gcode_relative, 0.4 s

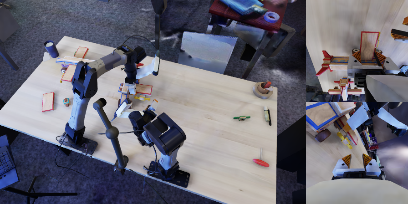R 303 -61 86, 96 2 -27, 25 -45 86, 51. L 382 69 94, 0 -11 -99, -98 -19 2, 63. Camera -246 -248 1037, 51 17 -85, 32 -95 0

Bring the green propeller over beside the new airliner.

T1 G91 G1 X1.1 Y-16.2 Z-4.1 A3.2 B2.3 C-3.2 S42.2
T2 G91 G1 X0.1 Y-1.3 Z22.0 A-0.8 B-0.7 C-0.4 S83.5
